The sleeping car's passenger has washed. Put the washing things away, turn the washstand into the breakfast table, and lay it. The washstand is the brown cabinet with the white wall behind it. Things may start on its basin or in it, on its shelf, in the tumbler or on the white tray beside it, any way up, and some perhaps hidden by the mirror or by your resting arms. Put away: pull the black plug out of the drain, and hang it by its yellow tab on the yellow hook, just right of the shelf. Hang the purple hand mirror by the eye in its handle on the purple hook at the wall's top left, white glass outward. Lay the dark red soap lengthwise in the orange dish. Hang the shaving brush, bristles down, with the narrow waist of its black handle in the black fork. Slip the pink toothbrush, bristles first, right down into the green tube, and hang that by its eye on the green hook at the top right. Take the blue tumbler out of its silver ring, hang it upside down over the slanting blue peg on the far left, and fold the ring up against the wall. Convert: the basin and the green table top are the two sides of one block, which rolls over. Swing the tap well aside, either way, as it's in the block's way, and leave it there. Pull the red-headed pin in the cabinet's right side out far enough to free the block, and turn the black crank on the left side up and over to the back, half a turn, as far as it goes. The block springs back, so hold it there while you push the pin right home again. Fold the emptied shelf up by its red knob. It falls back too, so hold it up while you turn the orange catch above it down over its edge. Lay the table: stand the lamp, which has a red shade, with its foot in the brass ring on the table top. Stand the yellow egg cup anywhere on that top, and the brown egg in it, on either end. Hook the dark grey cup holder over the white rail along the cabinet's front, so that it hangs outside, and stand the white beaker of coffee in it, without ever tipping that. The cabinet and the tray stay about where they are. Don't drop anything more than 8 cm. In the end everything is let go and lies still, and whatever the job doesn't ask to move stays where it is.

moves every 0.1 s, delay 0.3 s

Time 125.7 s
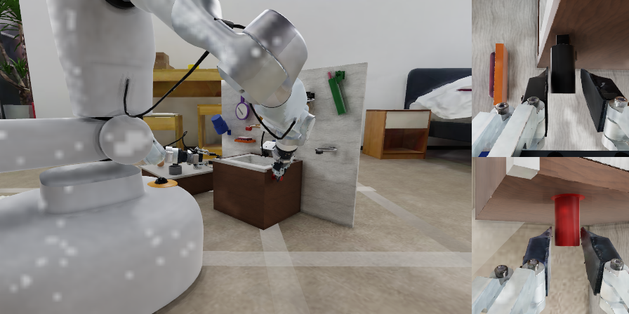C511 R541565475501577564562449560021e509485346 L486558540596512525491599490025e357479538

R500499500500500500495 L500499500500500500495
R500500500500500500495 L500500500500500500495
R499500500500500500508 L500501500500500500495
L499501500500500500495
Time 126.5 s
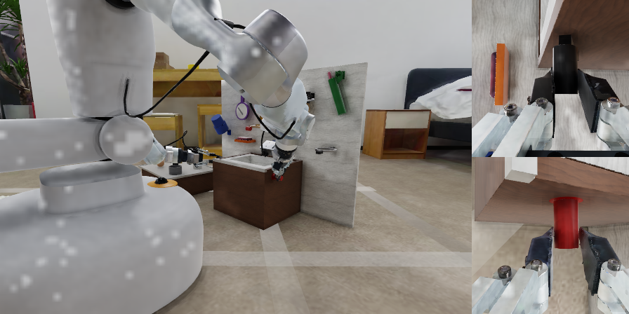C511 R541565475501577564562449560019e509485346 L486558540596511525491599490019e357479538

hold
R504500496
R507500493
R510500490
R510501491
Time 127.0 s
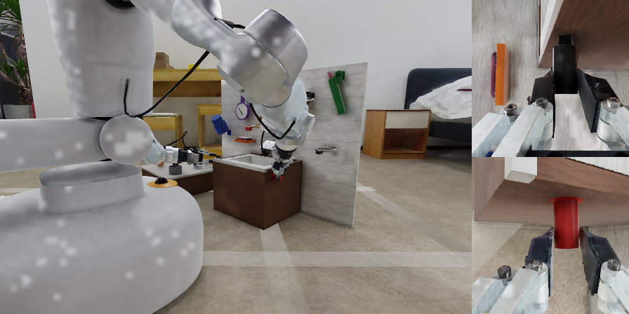C511 R541565475501577564562449560019e509485346 L486558540596511525491599490019e357479538

R509501492
R508501493
R508501493
R508500493
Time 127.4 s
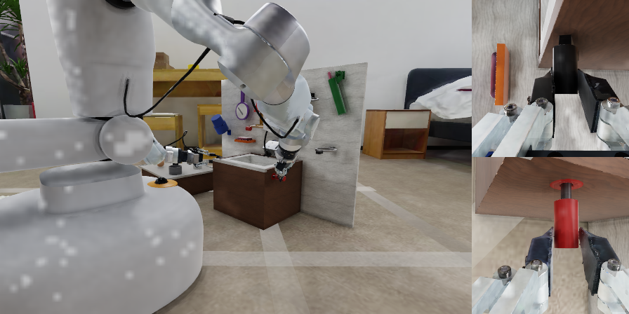C511 R543565472501577564562449560019e510483345 L486558540596511525491599490019e357479538

R507500494
R505501496
R503501498
R503500499
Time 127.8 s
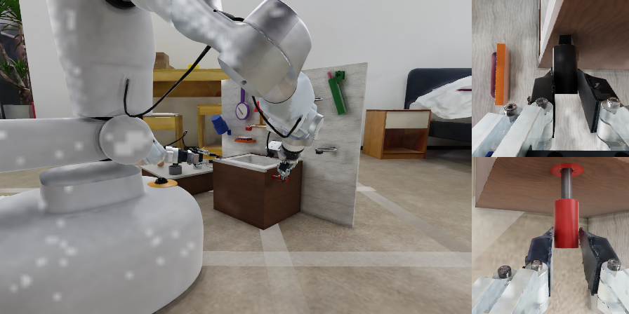C511 R545564470501577564562449560019e510482344 L486558540596511525491599490019e357479538

R502500499
R502500499
R502500499
R502500499
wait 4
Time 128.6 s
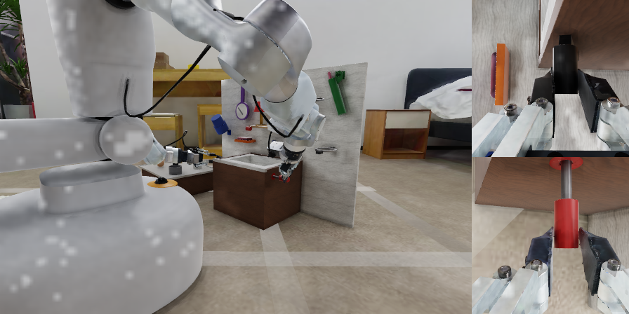C511 R546565470501577564562449560019e510482344 L486558540596511525491599490019e357479538

L501495502499500501505
L502490503
L504485505498500502500
L505481507
L507480509499500501500
L508481510498500501500
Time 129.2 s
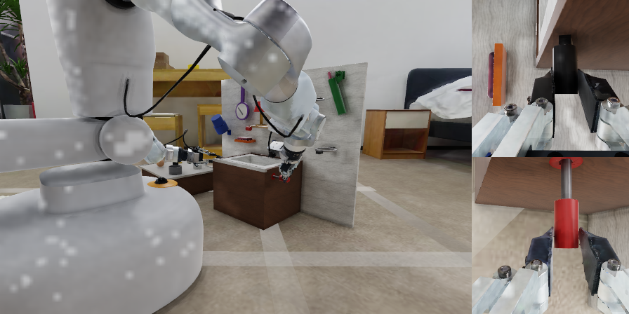C511 R546565469501577564562449560019e510482344 L486557541596516524487598488019e356477539

L509481512498499501500
L511481514498499501500
L512482515
L513483517499499500500
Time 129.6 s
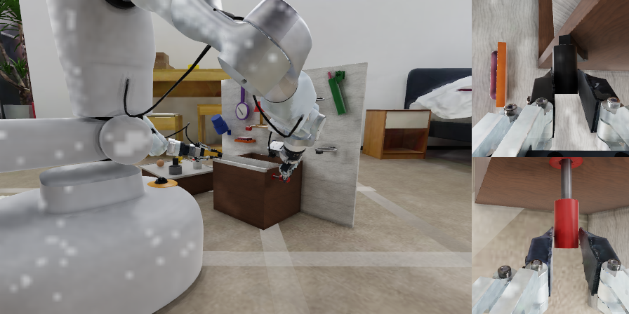C511 R546565469501577564562449560019e510482344 L487554542595520523483597484019e355473541

L513487517498499502500
L513488516498499502500
L513490516499499501500
L512493515499499502500
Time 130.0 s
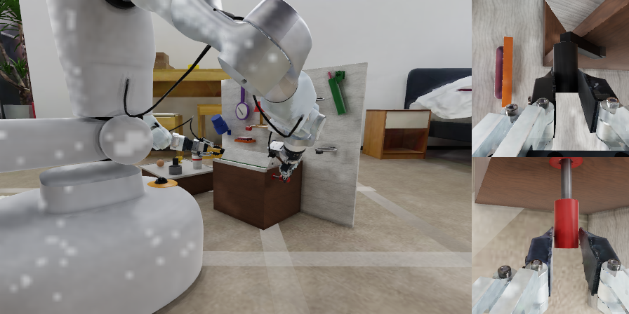C511 R546565469501577564562449560019e510482344 L491551546595524522480596480018e355470543

L512496516498499502500
L512498516498499502500
L511501515498499502500
L510503514498499503500
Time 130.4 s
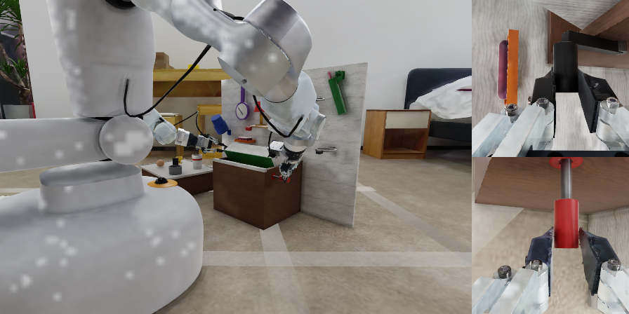C511 R546565469501577564562449560019e510482344 L496549551593529521477594476018e357468544

L509506513498500503500
L508508512498500503500e504506499
L507510512498499503500e505507498
L505511510498499503500
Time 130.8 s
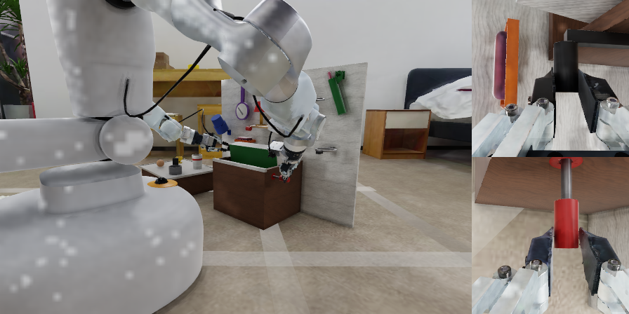C511 R546565469501577564562449560019e510482344 L500550555593532520474593473018e359469545

L504513509497499504500
L504515508497499504500
L503517507497500504500
L501518506497500504500
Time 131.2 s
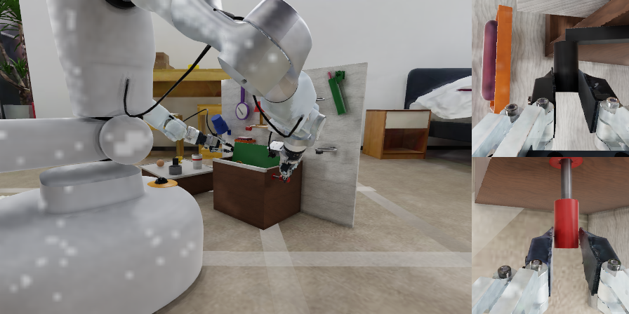C511 R546565469501577564562449560019e510482344 L503552558592535519471591471018e361471545

L500519504498500504500
L498521503498499504500
L497522502497500505500
L496523500497500505500
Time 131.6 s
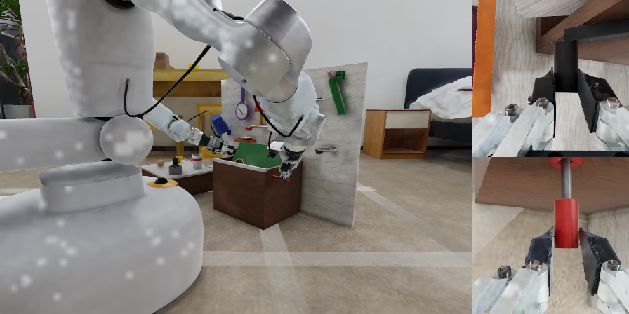C511 R546565469501577564562449560019e510482344 L506557561590539518468589467018e365473545

L494524499497500505500
L493525497497500505500
L492526496497500505500
L490526494497500505500
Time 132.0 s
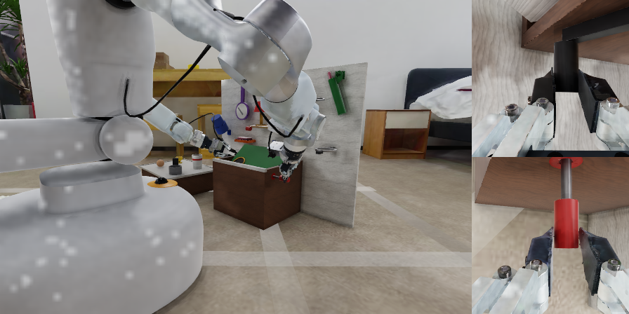C511 R546565469501577564562449560019e510482344 L507561562589542517466587464018e367475545

L490521494498501505500
L489521493498501505500
L489522492498501505500
L489523491498501505500
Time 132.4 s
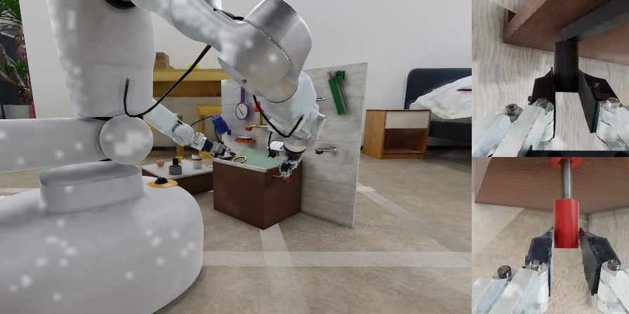C511 R546565469501577564562449560019e510482344 L507566562588544517464585462018e369476544

L489520492498501504500e497506496
L489519491498501504500e496506496
L489519491497501504500
L489519490497501504500
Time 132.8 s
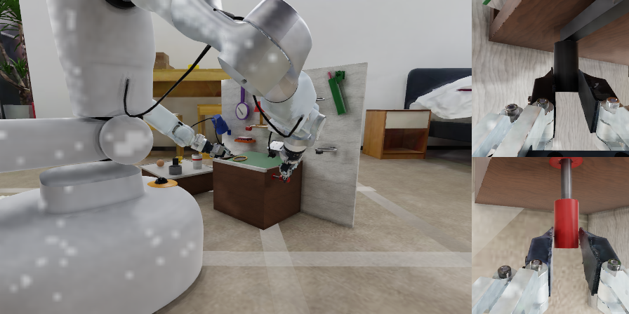C511 R546565469501577564562449560019e510482344 L507568562587546516463584461018e370477544

L489518491498500504500
L489517491498500504500
L489517491498501504500
L489517491499501504500
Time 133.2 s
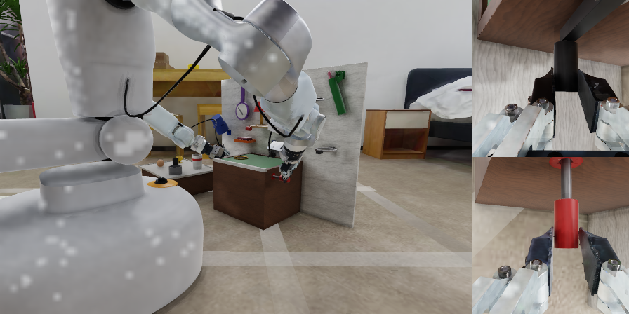C511 R546565469501577564562449560019e510482344 L507570561587547515462583460018e370479543

L489517491499501504500
L489517491499501504500
L489517491499501504500
L489517491498501504500
L489517491498501504500
R496500504 L489517491499501504500
R493500507 L489517491499501504500
R490500510 L489517491499501504500
R488500512 L489517491498501504500
R491500509 L489517491498501504500
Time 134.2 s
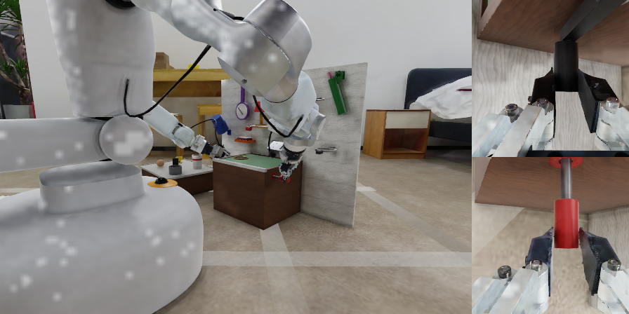C511 R546565470502577564562449560019e510482344 L507570561587547515462583460018e370479543

R492499508 L489517491499501504500
R493500507 L489517491499501504500
R491499508 L489517491499501504500
R491499508 L489517491499501504500
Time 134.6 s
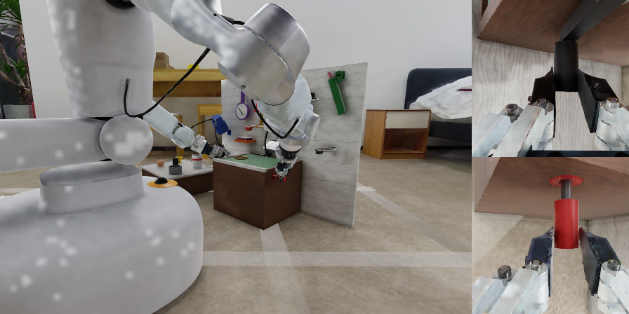C511 R543565472502577564562449560019e509484345 L507570561587547515462583460018e370479543

R491500508 L489517491499501504500
R491500509 L489517491498501504500
R493500507 L489517491498501504500
R494499505 L489517491499501504500
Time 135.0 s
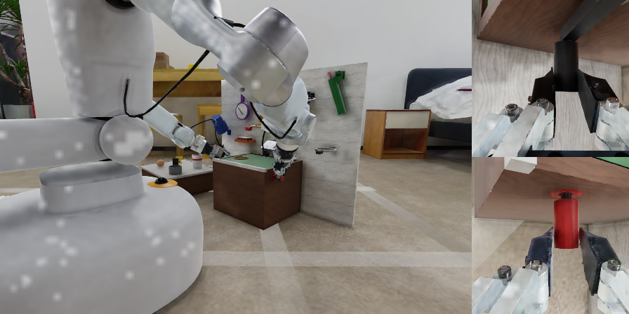C511 R541565474502577564562449560019e509485346 L507570561587547515462583460018e370479543

R494499505 L489517491499501504500
R494499505 L489517491499501504500
R495499505 L489517491499500504500
R495499505 L489517491499500504500
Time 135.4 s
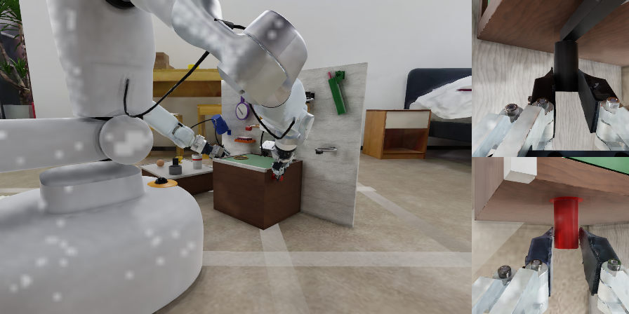C511 R541565475502577563562449560019e509485347 L507570561587547515462583460018e370479543

R495499505 L489517491498501504500
R494499505 L489517491498501504500
R495499505 L489517491498501504500
R495499505 L489517491499501504500
R495499504 L489517491499501504500
